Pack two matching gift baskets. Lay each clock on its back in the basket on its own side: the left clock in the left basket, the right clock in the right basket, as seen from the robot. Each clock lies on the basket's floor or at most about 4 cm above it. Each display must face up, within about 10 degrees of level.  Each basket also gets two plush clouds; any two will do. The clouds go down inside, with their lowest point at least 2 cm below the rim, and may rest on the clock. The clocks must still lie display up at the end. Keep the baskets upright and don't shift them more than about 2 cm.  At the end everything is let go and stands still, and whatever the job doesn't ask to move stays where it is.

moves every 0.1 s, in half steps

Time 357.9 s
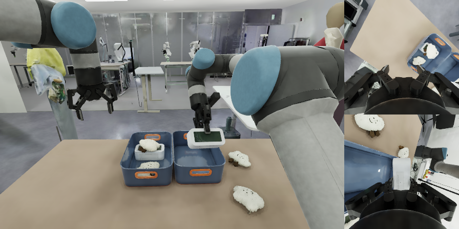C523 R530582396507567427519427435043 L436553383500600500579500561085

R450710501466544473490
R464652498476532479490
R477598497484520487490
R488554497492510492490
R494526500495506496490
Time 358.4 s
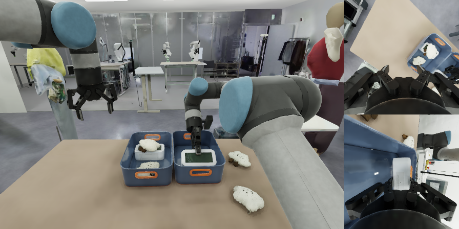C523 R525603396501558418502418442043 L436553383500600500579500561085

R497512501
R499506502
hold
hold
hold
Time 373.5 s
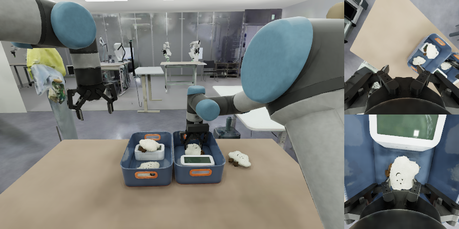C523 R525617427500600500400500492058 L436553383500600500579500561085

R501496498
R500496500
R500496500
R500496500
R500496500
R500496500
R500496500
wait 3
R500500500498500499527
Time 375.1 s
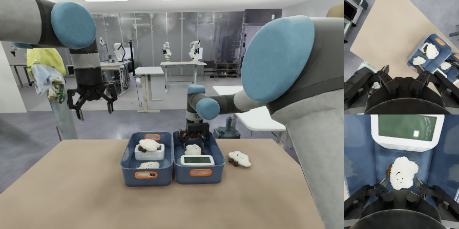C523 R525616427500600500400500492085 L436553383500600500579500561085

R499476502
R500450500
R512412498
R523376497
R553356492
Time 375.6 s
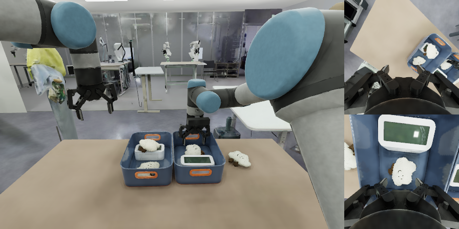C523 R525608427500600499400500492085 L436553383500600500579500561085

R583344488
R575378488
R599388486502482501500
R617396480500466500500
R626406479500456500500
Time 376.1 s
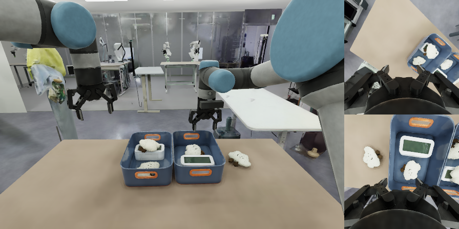C523 R538589425500600499401500486085 L436553383500600500579500561085

R627410478500452500500
R608428481501458498500
R588442483501466498500
R565458486500476500500
R546472489500484500500
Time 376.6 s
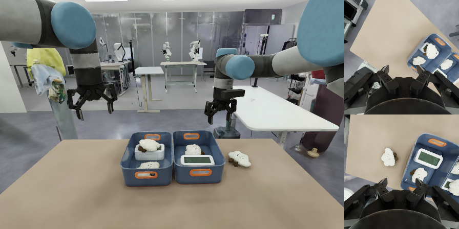C523 R552579423500600500405500468085 L436553383500600500579500561085

R529482493500490500500
R518488494
R510494496
R506496496
R506496496
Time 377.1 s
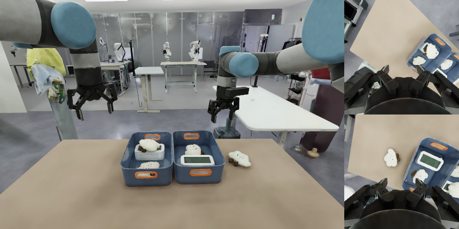C523 R555577422500600500407500464085 L436553383500600500579500561085

R505498498
R505498498
R503498497
hold
hold
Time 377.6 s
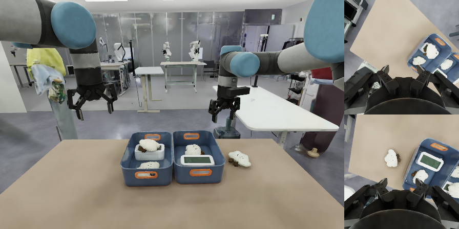C523 R556577422500600500407500463085 L436553383500600500579500561085

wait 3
R510520502
R538570503
R572634498500498500500
R601686488
R612708476500496500500
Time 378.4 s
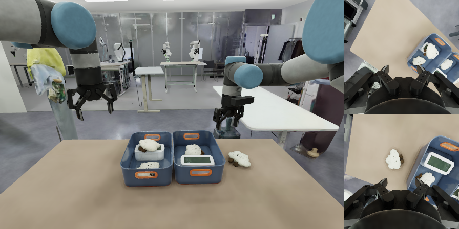C523 R563589421500600500407500463085 L436553383500600500579500561085

R599684470
R572634474
R545584482
R524548489
R511526494
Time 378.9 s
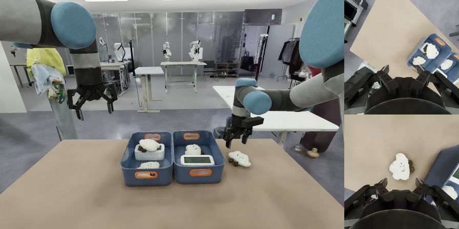C523 R573607418500600500408501462085 L436553383500600500579500561085

R505516498
R503510499
R501508498
R500504500
hold
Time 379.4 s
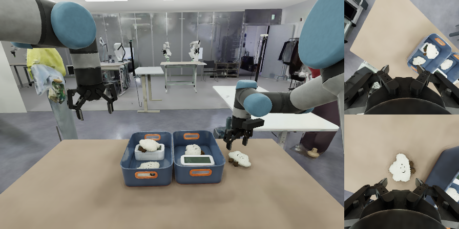C523 R574609418500600500408500462085 L436553383500600500579500561085

hold
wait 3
R499510502
R499522502
R499532502501500503500
R499540502
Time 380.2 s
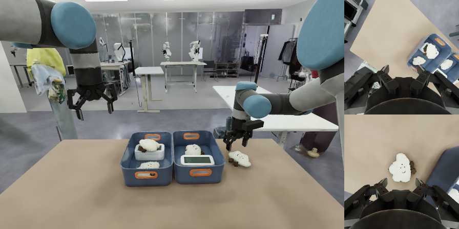C523 R574611418500600500408500462085 L436553383500600500579500561085

R498546499
R498548499
R498550499
R498552499
R499540497
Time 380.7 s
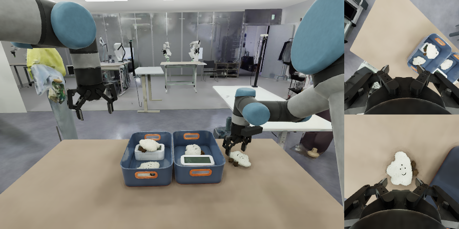C523 R574617418500600500408500462085 L436553383500600500579500561085

R499528497
R499518497
R501510498
R501506498500500500460
R500504500500500500460
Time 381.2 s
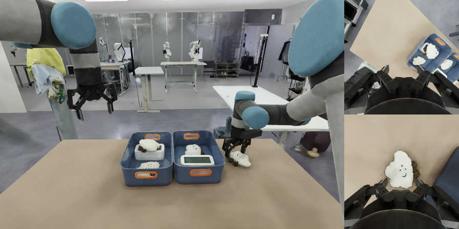C523 R574621418500600500408500462085 L436553383500600500579500561085

R500502500500500500460
hold
R500500500500500500460
R500498500500500500460
R500498500500500500460
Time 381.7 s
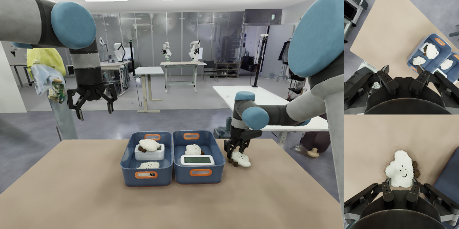C523 R574621418499600500408500462057 L436553383500600500579500561085

R500498500500500500460
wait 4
R500472500
R500446500
R490406498
R478374495
R449356487
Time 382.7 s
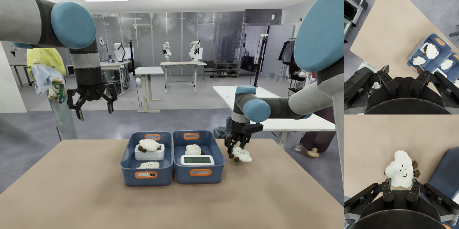C523 R573612418499600500408499462057 L436553383500600500579500561085

R420346479
R428380480
R405388473
R386396467
R378404466
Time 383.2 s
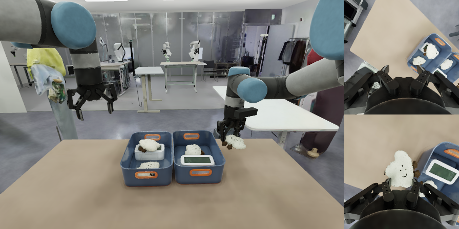C523 R563596414499600499408499462057 L436553383500600500579500561085

R376408465
R395424471
R415438475
R440454483
R459466489
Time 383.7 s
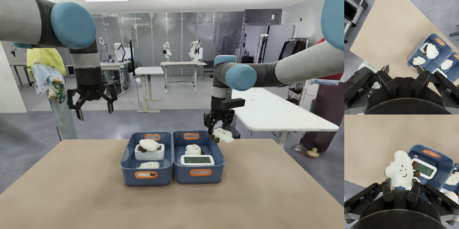C523 R546584409500600499408499462057 L436553383500600500579500561085

R474478495
R484484497
R489490500
R493492501
R496492500
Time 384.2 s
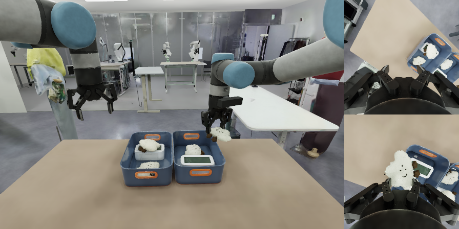C523 R544583409500600500408499462056 L436553383500600500579500561085

R496492500
R496494500
R497496501
hold
hold
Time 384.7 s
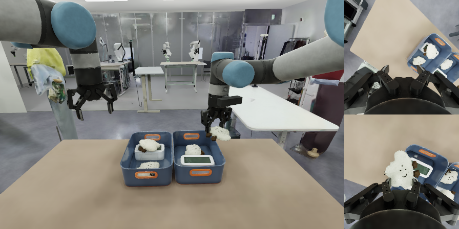C523 R544582409499600500408500462056 L436553383500600500579500561085

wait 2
R449548492
R358634462
R312678440
R335662443
R383620453
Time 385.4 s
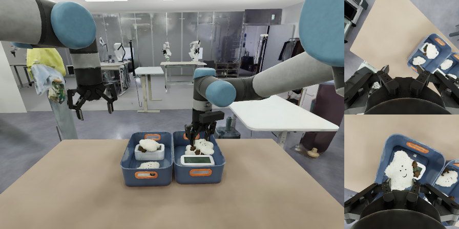C523 R528595405499600501408500462056 L436553383500600500579500561085

R433572467
R469542480
R486524487
R496514494
R502506496
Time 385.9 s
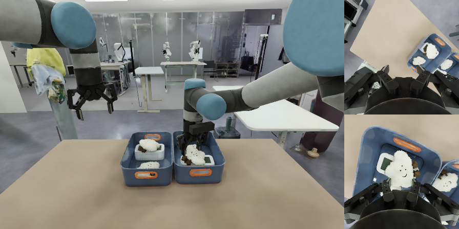C523 R519604401499600500408500462056 L436553383500600500579500561085

R506500500
R506496502
R507496503
R505496504
R505494504
R503494503
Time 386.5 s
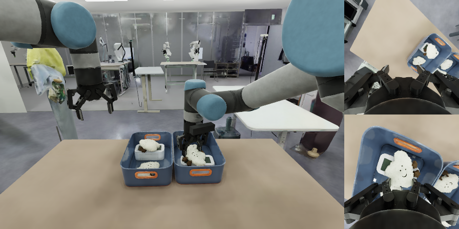C523 R520605401500600500408500462056 L436553383500600500579500561085

R501494503
R499496502
R499496502
R497496501
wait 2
R498500499500500500528
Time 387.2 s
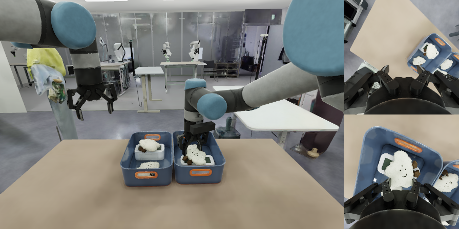C523 R520604401500600500408500462056 L436553383500600500579500561085

R500500500500500500528
R498500499500500500528
R500500500498500499528
R500500500498500499524
R500500500498500499509
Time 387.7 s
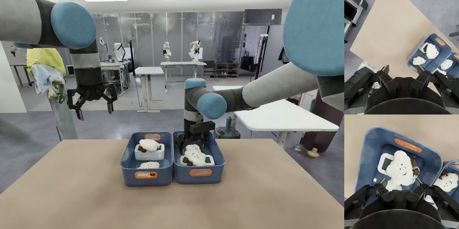C523 R520604402500600500408500462084 L436553383500600500579500561085

R498476499
R499450497
R508412491
R517380485
R541360465
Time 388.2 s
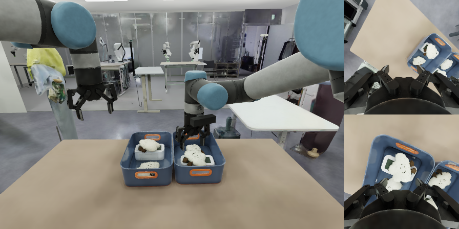C523 R520595401500600499408500462085 L436553383500600500579500561085

R564350447
R590358425
R577394437
R590406425
R588420426
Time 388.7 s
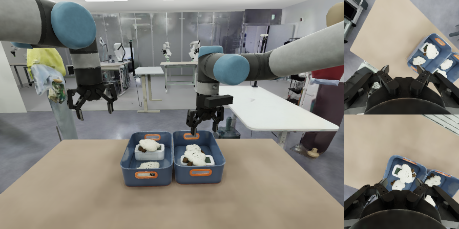C523 R531575392500600500408500462085 L436553383500600500579500561085

R591426423
R580438434
R566452446
R548466459
R534478471
